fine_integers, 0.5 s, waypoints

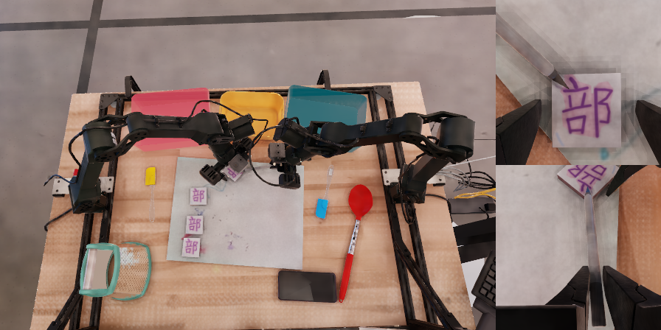R 93 -81 60, -1 53 -84, 100 0 -1, 8. L 95 44 21, -21 -21 -95, -71 71 0, 68. Camera -220 -9 972, 33 1 -94, -3 -100 -2
9284,-8061,6050,-18990,-18994,-5438,791,9541,4381,2110,10962,-26387,1658,6766

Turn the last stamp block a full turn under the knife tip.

9284,-8062,6045,-18989,-19009,-5411,46,9313,4538,3136,20484,-20530,3093,7000
